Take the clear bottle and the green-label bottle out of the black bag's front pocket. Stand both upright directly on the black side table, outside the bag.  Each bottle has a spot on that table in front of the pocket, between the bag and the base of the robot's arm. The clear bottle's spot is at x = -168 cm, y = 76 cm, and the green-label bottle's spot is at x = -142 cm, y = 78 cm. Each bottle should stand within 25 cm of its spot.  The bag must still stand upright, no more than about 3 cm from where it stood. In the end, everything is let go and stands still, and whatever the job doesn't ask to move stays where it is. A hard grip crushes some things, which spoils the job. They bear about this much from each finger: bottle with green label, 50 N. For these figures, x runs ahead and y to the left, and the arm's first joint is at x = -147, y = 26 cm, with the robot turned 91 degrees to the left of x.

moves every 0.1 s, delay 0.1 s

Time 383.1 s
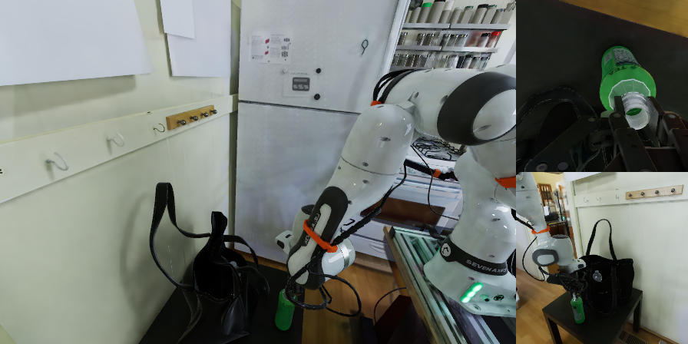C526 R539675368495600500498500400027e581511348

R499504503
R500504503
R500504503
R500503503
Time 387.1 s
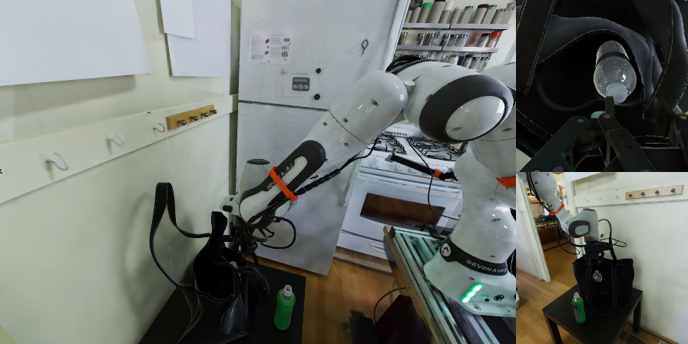C526 R491649382487599493558501419043e582510352

R499501507500498496500
R500501507499499496500
R501501507499499496500
R502500505500499496500
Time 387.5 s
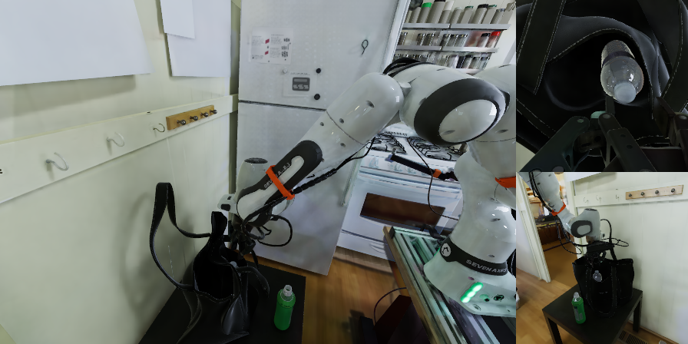C526 R490650384487599492558501419043e581511353

R503500503500499497500
R504500501500499497500
R505500500500499496500
R505500500500499496500
R505500500500499496500
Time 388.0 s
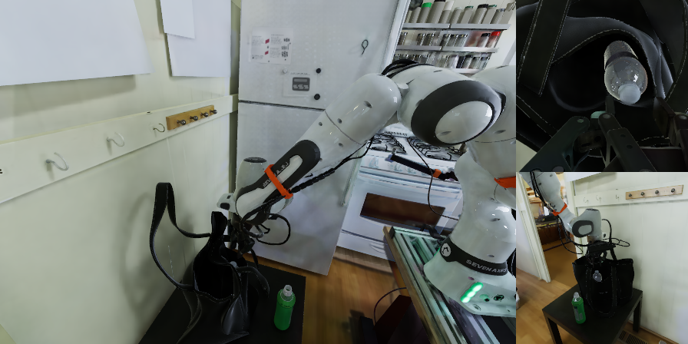C526 R490650384488599492559501419043e581511354

R504500501
R503500502
R502500502
hold
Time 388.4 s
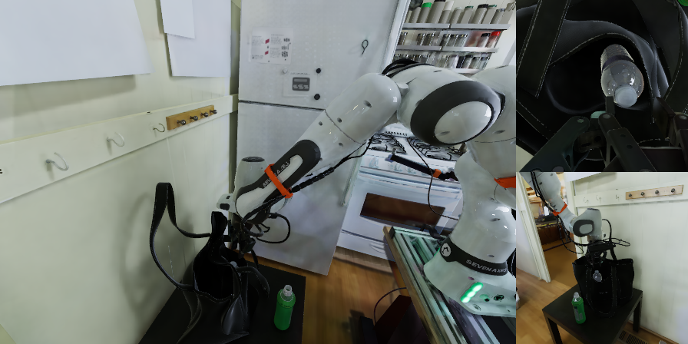C526 R491650385490599492560499420043e581511354

hold
hold
hold
R499507498
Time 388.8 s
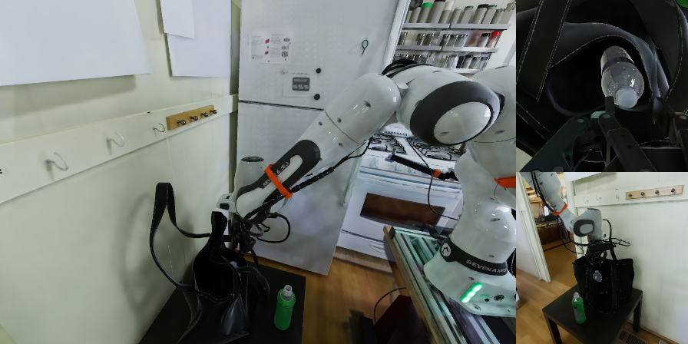C526 R491650385491599492559499419043e580512354

R499514498
R498521497
R497526497
R494527496
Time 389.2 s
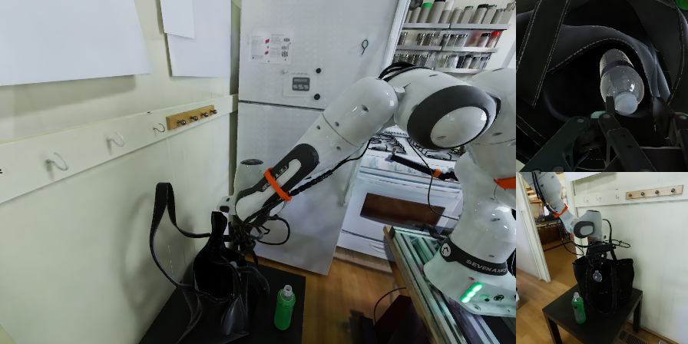C526 R492654385493599492559498419043e579514354

R491525496
R489521496499501504500
R487518496499502504500
R489512497499502504500
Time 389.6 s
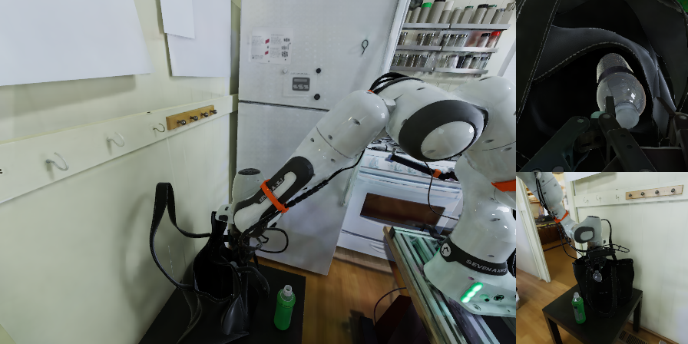C526 R491661383494600493560498420043e577519353

R488509497499502504500
R488508496499501504500
R489506496499501504500
R489506496499502504500
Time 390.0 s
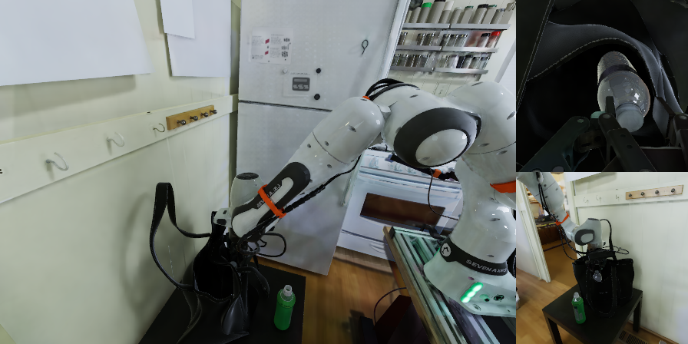C526 R490663383493600493560498420043e576522353

R489506496499502504500
R489506496499502503500
R489506496499501503500
R491505496499501503500
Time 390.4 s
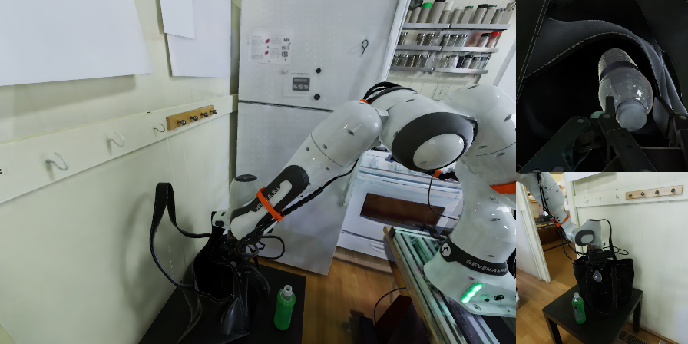C526 R488664382493600493559498420043e575523353

R493504497499501503500
R494502497499501503500
R495501497499501503500
R495500497499501503500
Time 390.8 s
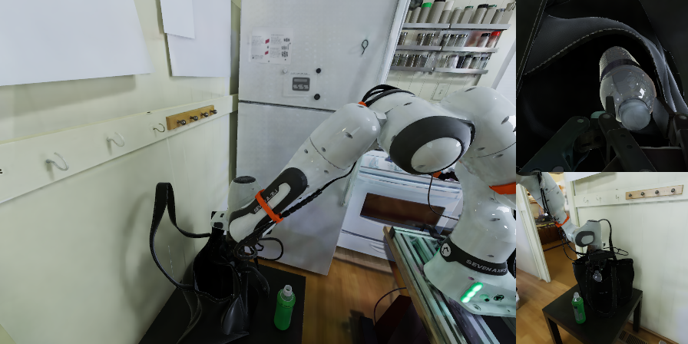C526 R487665382493599493560499420043e575524353

R495500498499502503500
R496501498499501503500
R497501498
hold
hold
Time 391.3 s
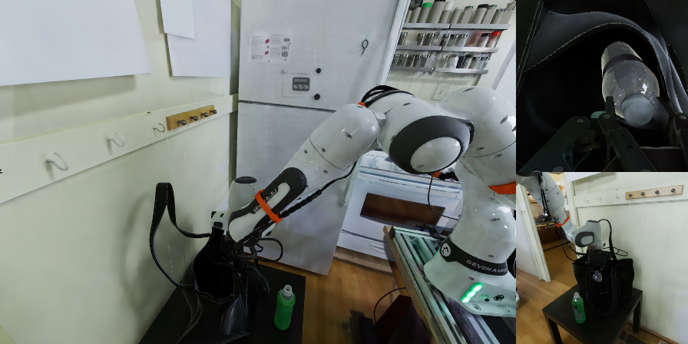C526 R486665381490599492558499418043e575525354

hold
hold
R501500499500499500460
R501500499500500500460
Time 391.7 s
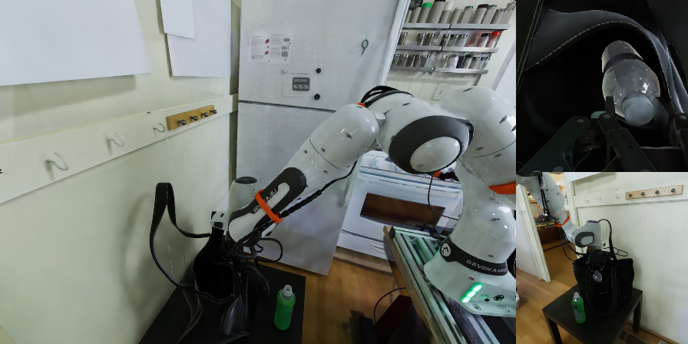C526 R486665381490599492558500419040e575525354

R502500500500500500460
R502500502500500499470
R502500502500500499472
R502500502500500499472
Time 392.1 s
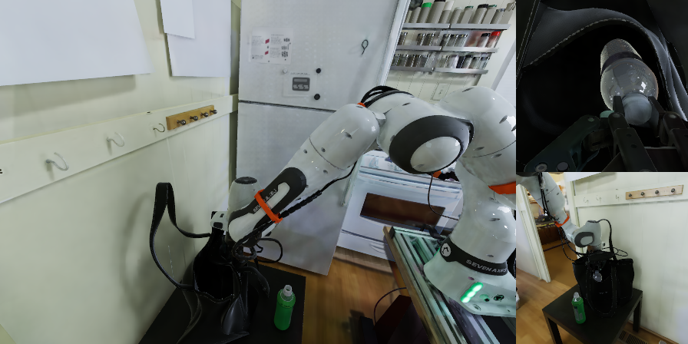C526 R486665381490599492558499419028e575525354

R502500502500500499472
R502500502
R502500501
R502500501
R502500501
R505497506
R507495511
R510492515
R512489518
R512485517
R511482514
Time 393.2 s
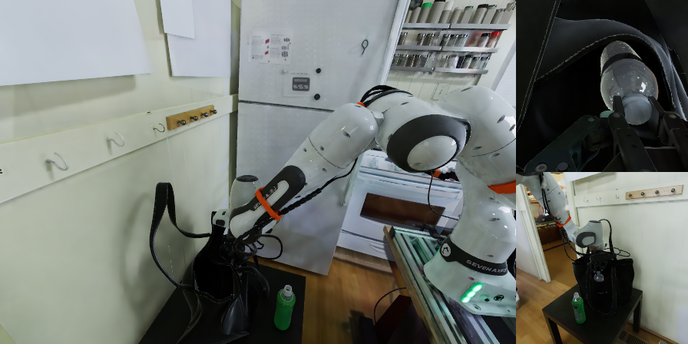C526 R488666386491599492558499419028e575524355

R508476509
R506471506
R502463504
R500457502500500500490
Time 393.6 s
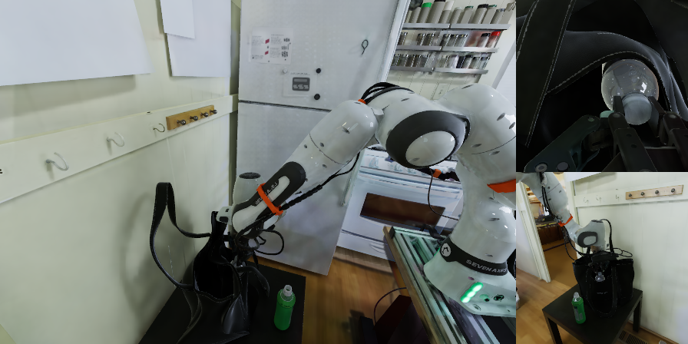C526 R490664388492599492558498419028e576522356

R497448501501500498490
R497442499502499496490
R495432495502500495490
R493424493502501495490
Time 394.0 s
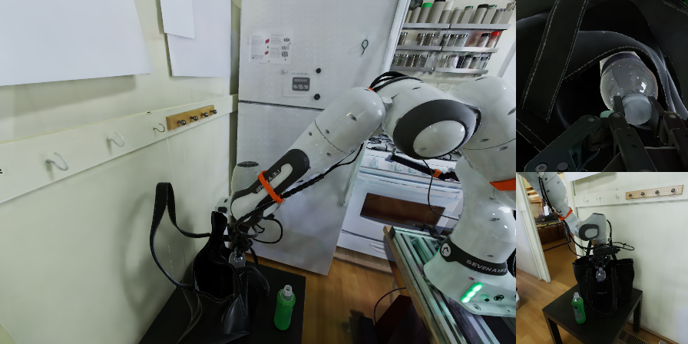C526 R489653390495600492560497420028e578516355

R492416493502502496490
R493411494501502498490
R494409495
R496409496
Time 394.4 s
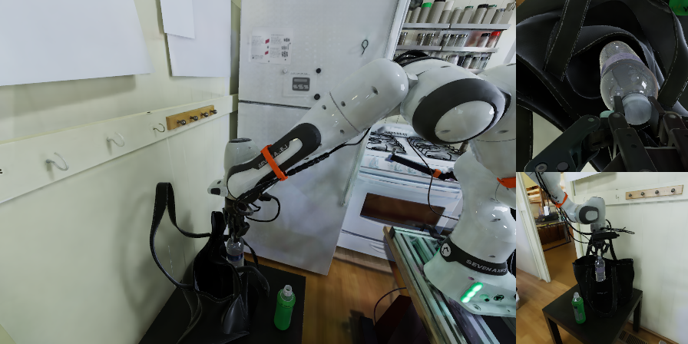C526 R486632388498600493561496420028e584507353

R497412496501503500490
R497415496501503500490
R499438496501503500490
R500460496
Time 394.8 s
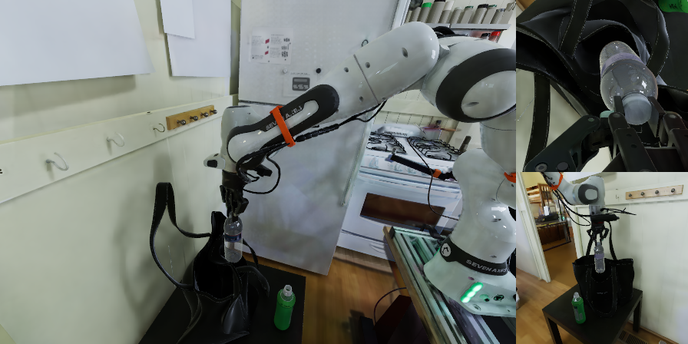C526 R485610388497600493560496420028e589499353

R501479498502502499490
R501489499502502499490
R501490499502502499490
R499490499
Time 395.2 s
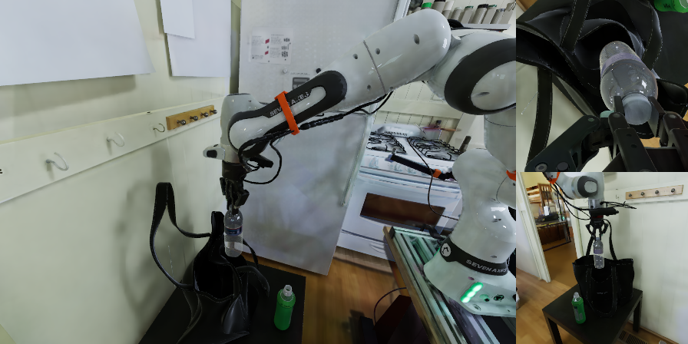C526 R486607388498600493559496420028e591496353

R499490499
R499492499
R500494500
R500497500
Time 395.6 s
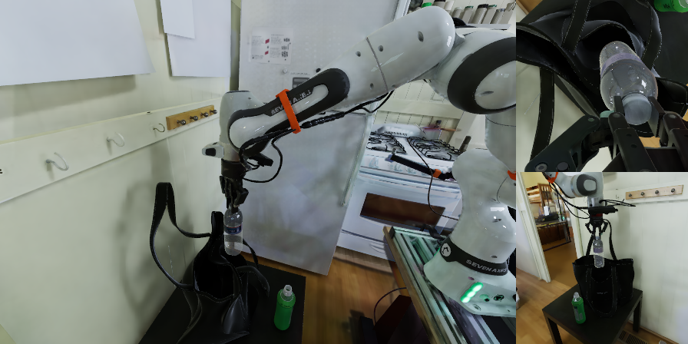C526 R485605387498600494559496419028e592496352

hold
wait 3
R507495496
R515488492
R527477481
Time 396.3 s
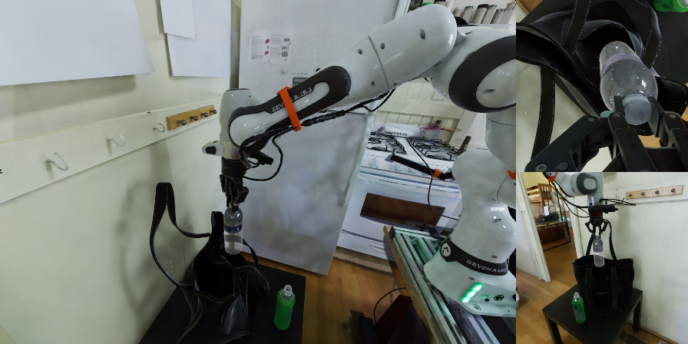C526 R486604387498600494559496419028e594494352

R538468470
R541469461
R541474455498501502490
R539482454498501502490
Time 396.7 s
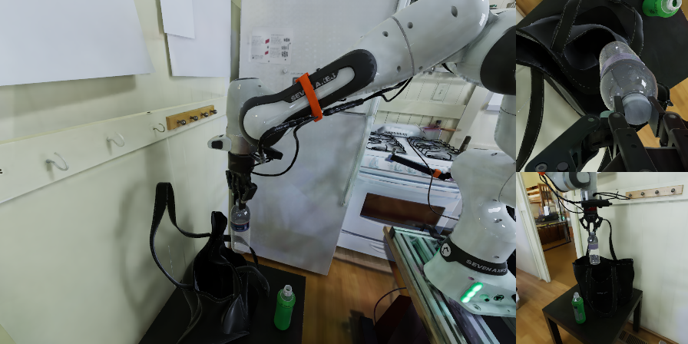C526 R494595379499600495559496419028e602487350

R529490468499501503490
R525498469499500503490
R523502468499500504490
R523505462500500504490
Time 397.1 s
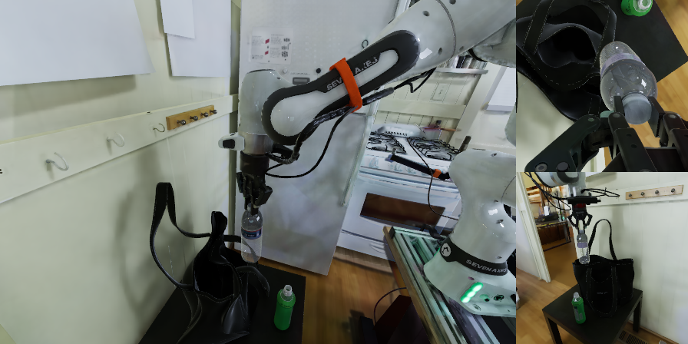C526 R502593368499600493559495419028e611481349

R517503470500500504490
R517508468500500504490
R516513467499501504490
R517518464499501504490
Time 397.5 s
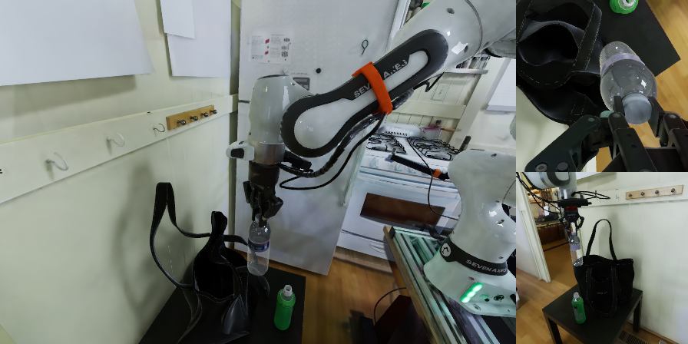C526 R507595359498600494559496419028e615479349

R513514472499500503490
R511520474500500503490
R510526477500500504490
R510533477499501504490
